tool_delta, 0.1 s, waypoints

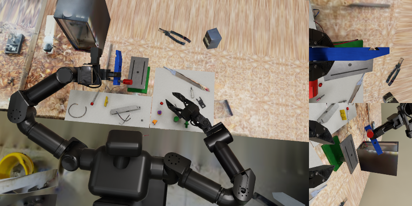R 90 1241 388, -67 30 68, 70 -6 72, 47. L -201 1229 520, 44 83 35, 90 -38 -22, 26. Camera 1445, 0 96 28, 100 0 0

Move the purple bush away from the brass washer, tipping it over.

R490497500505502494502 L488482492504495499474
